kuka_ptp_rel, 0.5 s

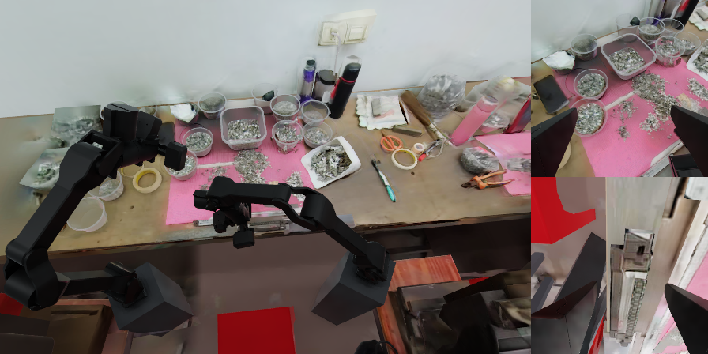R joints 9 137 112 -81 6 -25, 177 -4 25, 0 -28 -96, 100 3 -1, 58. L joints 33 73 83 -51 0 -1, 309 186 317, 66 -37 -66, -48 -88 1, 86. Camera -192 -36 931, 52 -3 -85, -9 -100 -1

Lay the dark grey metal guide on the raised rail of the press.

R: PTP_REL {A1 0.33, A2 -0.45, A3 -2.05, A4 1.59, A5 0.02, A6 0.34}
R: GRIP(56.7)
